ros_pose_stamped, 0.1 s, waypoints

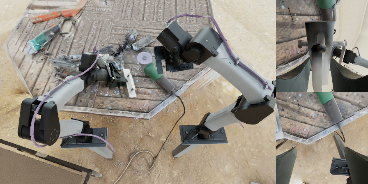R 200 -106 299, 54 13 -83, 17 -98 -4, 87. L 236 100 149, 33 -78 -54, 7 -55 83, 34. Camera -198 24 862, 46 0 -89, -3 -100 -2
right_pose: {position: {x: 0.2000, y: -0.1057, z: 0.2992}, orientation: {x: -0.955, y: -0.075, z: -0.284, w: 0.044}}
right_gripper: {position: 0.0870}
left_pose: {position: {x: 0.2361, y: 0.0998, z: 0.1492}, orientation: {x: 0.870, y: 0.109, z: 0.130, w: 0.462}}
left_gripper: {position: 0.0345}

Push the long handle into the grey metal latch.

right_pose: {position: {x: 0.1902, y: -0.0250, z: 0.2861}, orientation: {x: -0.948, y: -0.052, z: -0.310, w: 0.050}}
left_pose: {position: {x: 0.2572, y: 0.0703, z: 0.1892}, orientation: {x: 0.775, y: 0.112, z: 0.106, w: 0.613}}
left_gripper: {position: 0.0000}
